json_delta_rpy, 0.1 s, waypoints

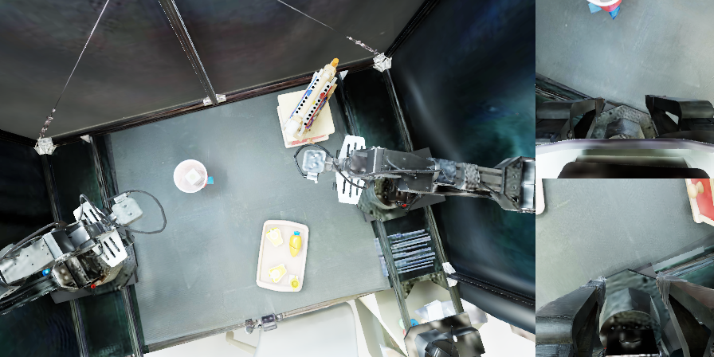R 72 -279 255, 4 10 -99, 92 -39 0, 39. L 74 280 252, 4 -9 -100, -92 -39 0, 47. Camera 41 -83 1002, 9 -3 -100, -25 -97 0

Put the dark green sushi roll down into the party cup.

{"done": true}
